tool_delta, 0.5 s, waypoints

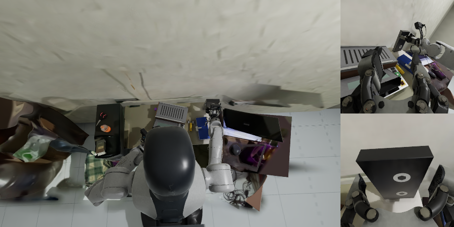R 323 1183 470, 1 15 99, 100 0 -1, 120. L -76 1091 232, 69 -13 71, 63 -37 -68, 49. Camera 1280, -1 95 31, 100 2 0

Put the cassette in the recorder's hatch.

R499499508500517500501 L500499500500500500501
